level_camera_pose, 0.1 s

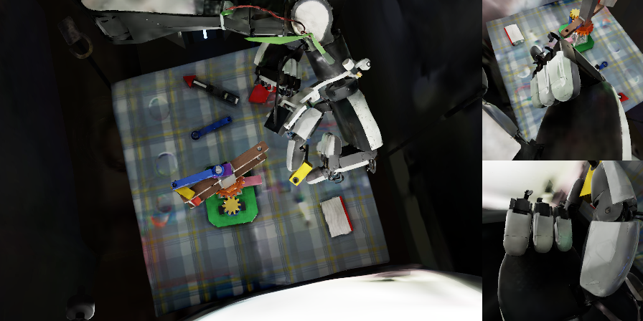R 97 815 148, -45 82 -35, -79 -19 58, 14, tips 39 94 70, 40 53 75, 22 77 8, 37 76 -6, 51 75 -20. L 133 936 303, 60 42 -68, -78 48 -40, 60, tips 43 -113 70, 41 -27 72, 27 -70 9, 41 -69 -5, 55 -66 -17. Camera 1104, 0 98 20, 100 0 0
R524704287455582465421481558014t500500500i500500500m500500500r500500500l500500500 L533734326560542432422548460060t500500500i500500500m500500500r500500500l500500500

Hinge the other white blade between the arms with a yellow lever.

R521702283459579454416487553000i500499500 L536741323557553437418545464068t500501500
